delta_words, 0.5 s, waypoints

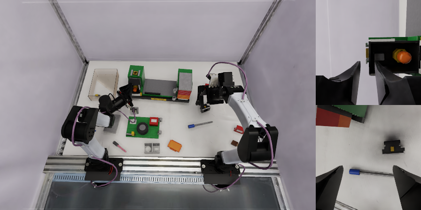R 254 818 489, -32 82 47, 94 24 24, 89. L -154 790 568, 75 0 66, -1 100 1, 26. Camera 956, 0 87 50, 100 1 0

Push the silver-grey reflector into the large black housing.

R right 0 tipaway 0 L near 7 tipnear 1 cw 1 open 1
